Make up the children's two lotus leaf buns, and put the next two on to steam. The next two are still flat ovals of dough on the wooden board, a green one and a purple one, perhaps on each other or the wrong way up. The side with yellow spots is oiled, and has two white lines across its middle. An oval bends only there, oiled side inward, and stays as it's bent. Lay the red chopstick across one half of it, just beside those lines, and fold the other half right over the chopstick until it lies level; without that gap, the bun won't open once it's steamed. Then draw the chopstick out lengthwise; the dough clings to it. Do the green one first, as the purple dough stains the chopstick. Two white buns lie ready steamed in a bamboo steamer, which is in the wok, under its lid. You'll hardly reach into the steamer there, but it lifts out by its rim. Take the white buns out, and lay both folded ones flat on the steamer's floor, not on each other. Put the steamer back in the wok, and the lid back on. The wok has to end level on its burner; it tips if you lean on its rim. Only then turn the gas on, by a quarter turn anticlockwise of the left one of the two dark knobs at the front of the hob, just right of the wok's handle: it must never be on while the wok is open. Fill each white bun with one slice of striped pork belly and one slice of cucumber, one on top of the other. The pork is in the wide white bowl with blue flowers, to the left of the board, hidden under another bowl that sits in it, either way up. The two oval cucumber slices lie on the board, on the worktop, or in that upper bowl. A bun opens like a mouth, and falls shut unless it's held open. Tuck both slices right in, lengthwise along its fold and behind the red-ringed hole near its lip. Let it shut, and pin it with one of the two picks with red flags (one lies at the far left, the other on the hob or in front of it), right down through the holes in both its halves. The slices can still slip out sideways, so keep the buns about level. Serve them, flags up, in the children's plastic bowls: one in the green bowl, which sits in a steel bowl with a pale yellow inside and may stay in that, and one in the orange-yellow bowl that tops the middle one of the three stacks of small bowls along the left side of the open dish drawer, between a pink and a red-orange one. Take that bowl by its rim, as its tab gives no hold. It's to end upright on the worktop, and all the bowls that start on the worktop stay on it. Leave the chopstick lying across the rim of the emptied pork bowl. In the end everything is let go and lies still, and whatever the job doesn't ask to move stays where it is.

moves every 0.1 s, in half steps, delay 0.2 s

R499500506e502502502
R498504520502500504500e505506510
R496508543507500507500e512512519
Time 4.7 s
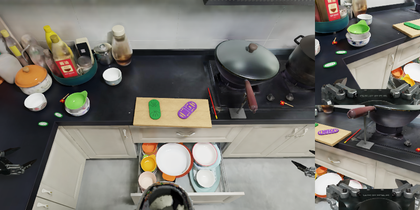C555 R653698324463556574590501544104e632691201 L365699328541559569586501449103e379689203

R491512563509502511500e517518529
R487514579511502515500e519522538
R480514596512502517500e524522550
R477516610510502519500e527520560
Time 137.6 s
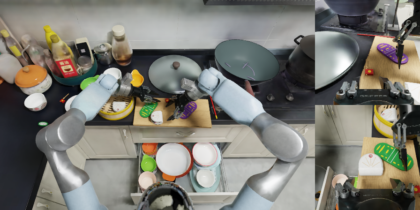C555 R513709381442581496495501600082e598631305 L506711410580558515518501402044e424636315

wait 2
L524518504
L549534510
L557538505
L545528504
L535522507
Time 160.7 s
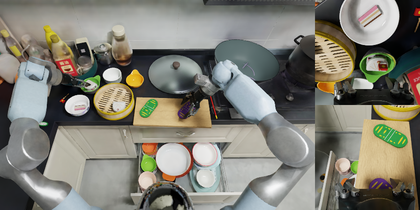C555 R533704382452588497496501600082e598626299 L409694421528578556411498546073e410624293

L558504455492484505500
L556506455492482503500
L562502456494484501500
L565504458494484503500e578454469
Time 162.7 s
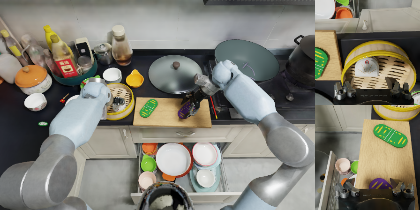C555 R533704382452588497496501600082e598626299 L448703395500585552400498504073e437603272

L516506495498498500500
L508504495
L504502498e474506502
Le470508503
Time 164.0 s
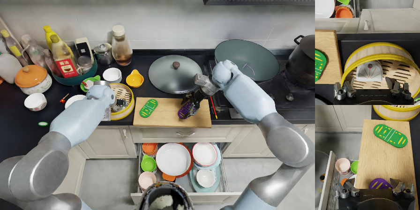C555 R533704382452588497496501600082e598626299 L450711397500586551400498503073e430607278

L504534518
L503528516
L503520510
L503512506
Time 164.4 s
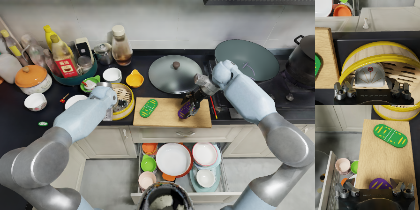C555 R533704382452588497496501600082e598626299 L450717401500586551400498503073e428610284

L502504504502502498460
L502500502502502498460e488504501
L502500500500500500460
L502502500500500500460
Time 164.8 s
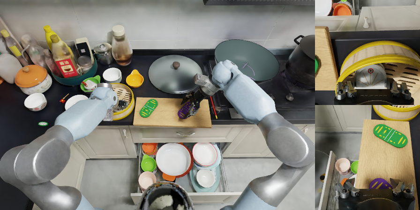C555 R533704382452588497496501600082e598626299 L450718402501585552400499504066e427611285

L504502500500500500460
L502474500
L502448500
L503428506
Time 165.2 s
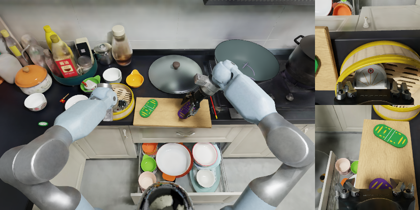C555 R533704382452588497496501600082e598626299 L450716401500586551400498504066e427610284

L503426506
L500454504
L501480506
hold
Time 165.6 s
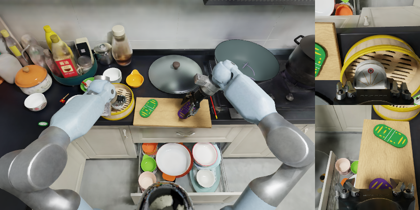C555 R533704382452588497496501600082e598626299 L450705402500586552400498504066e427609281

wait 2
L523498492500516500490
L547498486500532500490
L559500481500538498490
L559500481500538498490
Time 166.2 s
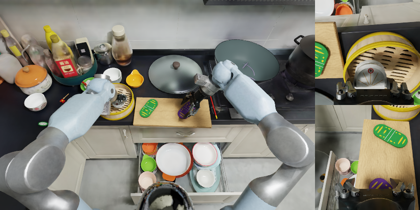C555 R533704382452588497496501600082e598626299 L454705401506586551401497515066e425609280

L558502479498538498490e500500498
L558502479498536498490e516494499
L551498482500536500490
L551496484502536500490
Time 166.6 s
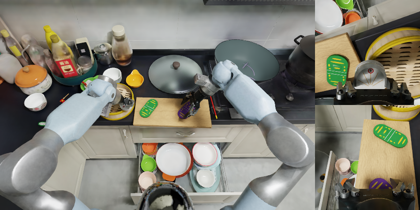C555 R533704382452588497496501600082e598626299 L467706396520586547409498542066e422611281

L557498483500536498490e521494506
L559498483500538498490e539488507
L547500486502536502490
L545500486500536500490
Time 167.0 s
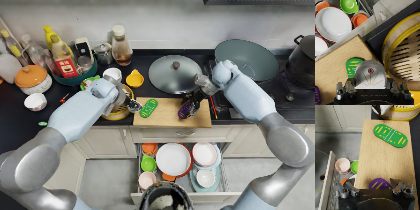C555 R533704382452588497496501600082e598626299 L479705392533586540425499566066e423611282

L553504481500538498490e522502520
L553502485500536498490e528500522
L547510484500536502490
L549512486500536500490
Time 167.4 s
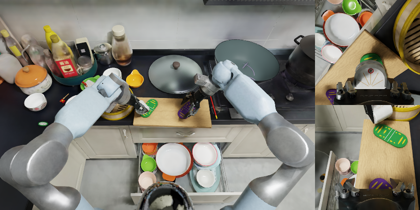C555 R533704382452588497496501600082e598626299 L489706388542586529445499584066e427611286

L551518484500536500490
L551520486500538500490
L551524484500538500490
L549524486500538498490e500532546
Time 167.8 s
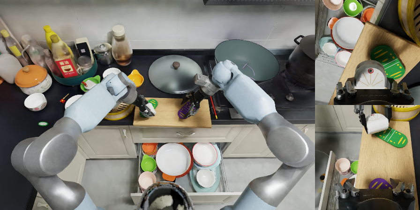C555 R533704382452588497496501600082e598626299 L499709384549586517470498595066e430614293

L545528486500536498490e496534547
L543528488500532498490
L525532492500518500490
L512536497500506500490
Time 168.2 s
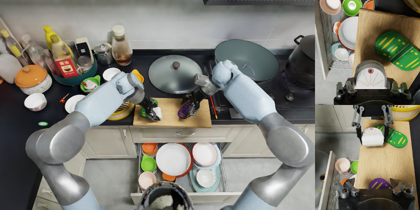C555 R533704382452588497496501600082e598626299 L508715380552586504495498600066e431619301

L500526500e479520516
L500516496e475518512
L504502498500500498517
L504502498500500500517
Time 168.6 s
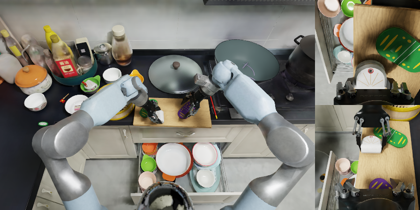C555 R533704382452588497496501600082e598626299 L509720380552586503498498600066e431622304

L500502500500500500516
L500500500500500500506
L500500498
hold
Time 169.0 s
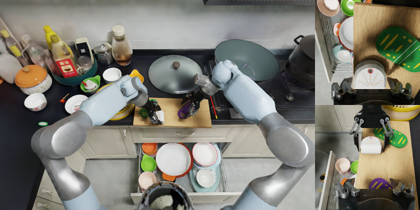C555 R533704382452588497496501600082e598626299 L509720380552586503498498600081e430622304

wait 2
L496474500
L494446501
L492430505
L492430505
L494458505
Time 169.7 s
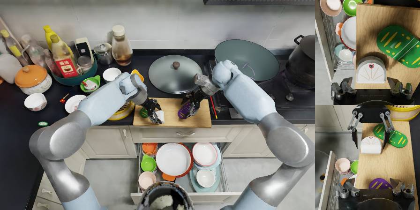C555 R533704382452588497496501600082e598626299 L508712380552586502498498600081e430621303

L498484504e494502501
Le494506505
hold
hold
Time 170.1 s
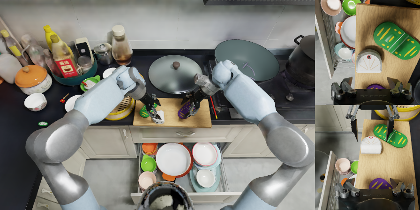C555 R533704382452588497496501600082e598626299 L508707380552586503498497600081e429620301

hold
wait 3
R470500499501500494500 L476496502502488496484
R440498497501500488500 L452490506505476490484
R441496493501498490500 L454488504505480492488
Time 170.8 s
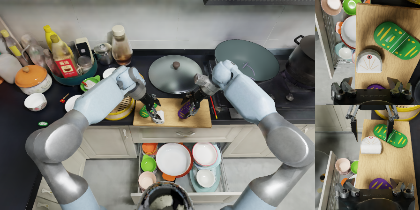C555 R532704383453588497497501600082e596625300 L507707380552585505495497600077e427620299

R446494497501500492500 L458492500503480492500
R440496497501502488500 L452490502505474490500
R443494495501500490500 L454490502505478492500
R444492497501500490500 L458490500505480492500
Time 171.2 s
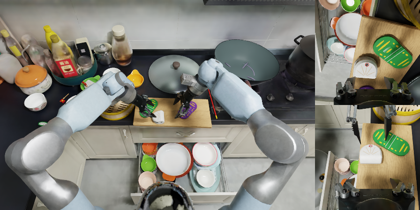C555 R519704381461592497497502600082e587622302 L496705382557580518477494597067e416620292

R440494501501502488500 L450488502505474490500
R444496497501500492500 L456492502503478492500
R476496498 L456490500505478492500e468500455
L442486505507472489500e459504441
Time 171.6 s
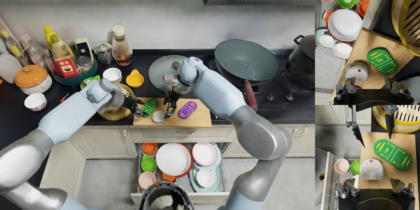C555 R507703380468595498497501600082e577619303 L488703383558576530462493592067e406621282

L428484506507466487500
L432486504507466485500
L434486502507468487500
L434486502507466487500
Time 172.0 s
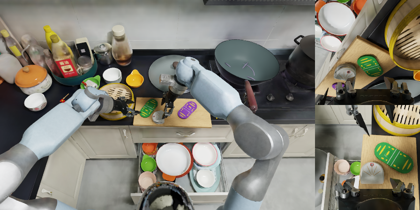C555 R507703380468595498497501600082e575619304 L475700386555569547441493580067e397623271

L434484504509466487500
L434486502509468485500
Re508508505 L432486504507468485500e475520444
Re508508505 L432486504507466487500e481516447
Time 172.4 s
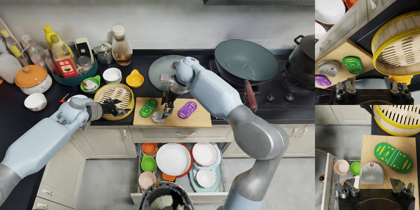C555 R507703381468595498497501600082e576619304 L461697388548561563423495563067e388629260

L460490501485454463500
R500504500 L492496497464444435500
L498500500458440427500
L498498500458442429500
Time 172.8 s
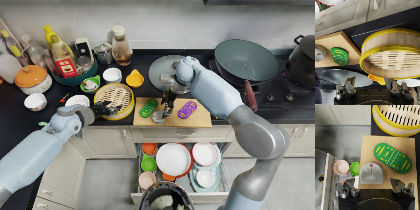C555 R507703381467595499498501600082e576620304 L452695388541556572409526532067e385632253

L496498500456442430500e516480497
L494500503456440430500e518478496
L490500503458438431500
L492502501456440430500
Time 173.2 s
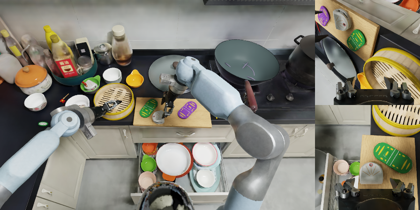C555 R507703381467595498498501600082e576620304 L453694389541557571435573478067e385631253

L498502498456442430500
L498498502458440429500e496506500
L498500500456440430500e494508501
L498502498456442430500
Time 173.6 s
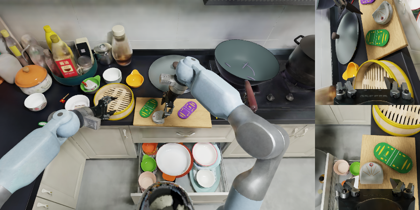C555 R507703381468595498498501600082e576620304 L452694389541559570499577436067e384632253

L500500500458442427500
L498500502458440427500
L500500500456442428500
L502500498456442428500e502498500
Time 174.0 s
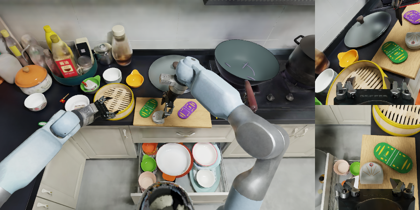C555 R507703381468595498498501600082e576620304 L451694389542559569563536431067e382635253

L470506503472456460500e519472490
L434516506484470495500
L434516506488478503500
L434510508490478503500
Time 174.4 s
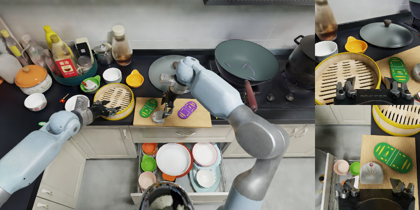C555 R507703381468595498498501600082e576620304 L446697389538562569588499453067e383635253

L428514506488476503500e541448492
L438510507490478503500e550440496
L432510508490478503500
L426516506488476501500
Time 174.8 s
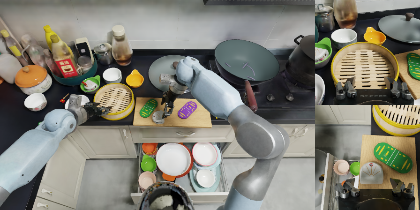C555 R507703381468595498498501600082e576620304 L433699391526568569594497467067e388628252

L434514506490478503500e543458508
L436514506490478503500e553450513
L428516504488476503500
L432516504488478503500
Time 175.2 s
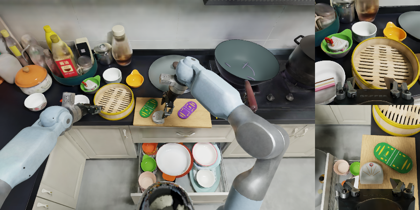C555 R507703381468595498498501600082e576620304 L421702392515573567598496482067e395621253

L436514506490478503500e542470524
L434514506490478503500e547468530
L436514506490480503500
L460508503494488503500
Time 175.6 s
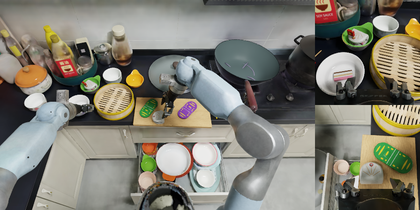C555 R507703381468595498498501600082e576620304 L407705392504578563600497498067e402616257

L468504503494490503500
L468506501494490501500e528486520
L466506503496490500500e530484521
L472506500496490502500
